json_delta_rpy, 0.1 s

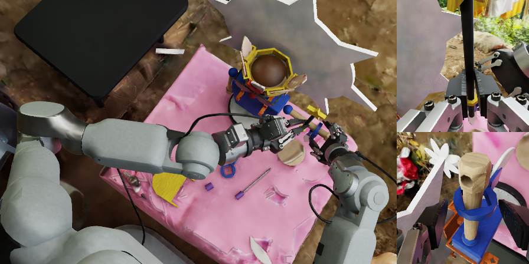R 596 -64 175, 44 50 -74, -85 -4 -53, 58. L 539 -24 305, 82 -47 -34, -50 -87 0, 9. Camera 158 -1 1275, 20 16 -97, 64 -77 0

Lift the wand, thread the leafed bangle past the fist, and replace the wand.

{"right": {"position": {"x": -4.8, "y": -7.2, "z": 10.1}, "rotation": {"roll": -0.1, "pitch": -0.1, "yaw": -0.1}, "grip": 0.59}, "left": {"grip": 0.00}}
